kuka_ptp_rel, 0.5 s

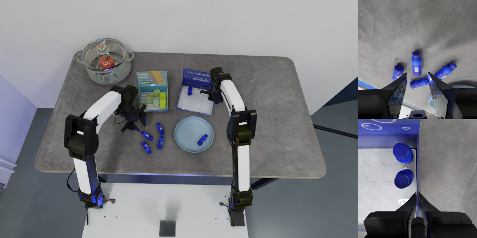R joints 10 136 122 -62 5 21, 512 -234 39, 20 -5 -98, -22 -97 0, 2. L joints -17 115 90 -70 20 -73, 328 135 68, -20 -32 -93, 83 -55 1, 34. Camera -106 -33 981, 47 -1 -88, 2 -100 2

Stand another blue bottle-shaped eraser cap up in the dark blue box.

R: GRIP(0.5)
L: PTP_REL {A1 -1.56, A2 1.51, A3 -7.16, A4 9.06, A5 0.11, A6 -2.60}
L: GRIP(34.0)
